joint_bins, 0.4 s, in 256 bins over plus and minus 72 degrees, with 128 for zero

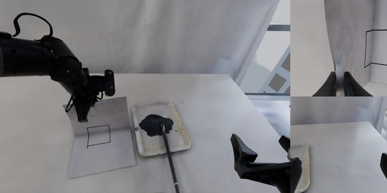R joints -9 -1 0 2 15 -2, 184 -298 196, 98 -3 -18, -3 -100 1, 100. L joints -39 94 -67 24 49 31, 345 140 157, 44 10 -89, -88 -14 -45, 8. Camera 3 -46 473, 77 2 -64, 2 -100 0

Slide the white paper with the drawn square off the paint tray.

128 128 128 128 128 128 255 87 117 162 168 134 58 0
